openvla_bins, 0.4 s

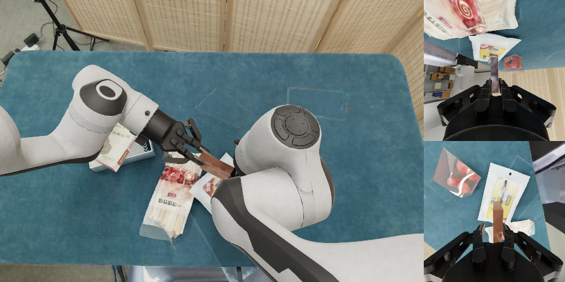R 63 73 700, -16 29 95, -48 82 -32, 43. L -26 38 720, 80 56 23, 47 -82 33, 17. Camera 844, 0 -37 -93

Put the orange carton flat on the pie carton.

143 114 103 122 133 141 200 115 122 130 132 130 128 0
